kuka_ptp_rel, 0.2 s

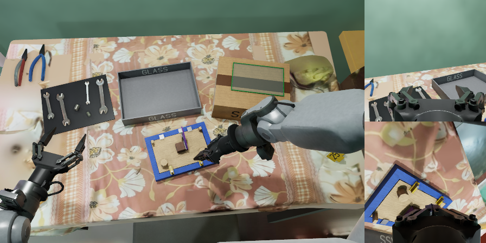R joints 77 74 -143 116 -52 1 32, 357 -24 86, -3 60 -80, -80 46 38, 0. L joints 100 -56 -73 -135 -43 34 20, 412 327 201, 93 -26 -26, -27 -96 -1, 89. Camera 117 26 916, 41 -1 -91, -4 -100 0

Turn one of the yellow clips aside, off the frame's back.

R: PTP_REL {A1 -0.04, A2 1.57, A3 2.27, A4 -1.58, A5 -6.17, A6 1.31, A7 -0.38}
